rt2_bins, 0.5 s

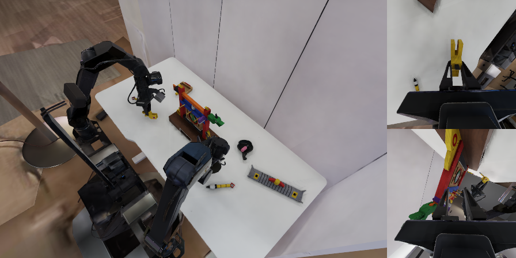R 375 -126 145, 47 81 -36, -86 33 -39, 35. L 291 199 70, -18 -32 -93, -80 -51 32, 21. Camera 30 -471 900, 37 43 -82, 76 -65 0

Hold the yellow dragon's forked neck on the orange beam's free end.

0 102 162 109 96 96 142 161 109 118 128 122 140 119 255
